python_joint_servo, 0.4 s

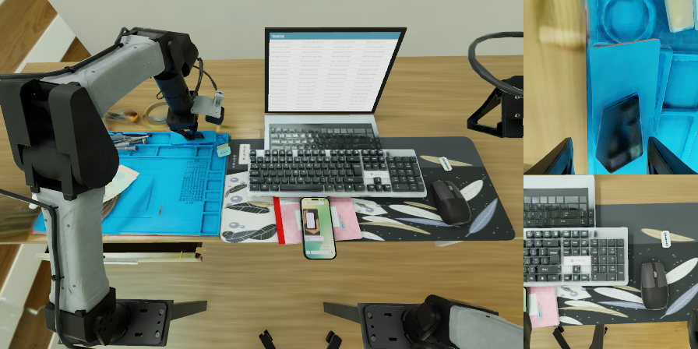R joints -12 77 98 -84 -5 -11, 273 -343 304, 44 -1 -90, 0 -100 1, 98. L joints -12 137 120 -72 0 76, 458 204 45, 1 0 -100, -100 -4 -1, 48. Camera 55 0 564, 45 2 -89, 1 -100 -1
right.servo_j([-0.213, 1.348, 1.702, -1.475, -0.087, -0.196])
right.gripper.move(0.098)
left.servo_j([-0.204, 2.391, 2.094, -1.262, -0.002, 1.320])
left.gripper.move(0.048)

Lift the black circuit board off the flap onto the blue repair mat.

left.servo_j([-0.203, 2.394, 2.049, -1.237, 0.000, 1.320])
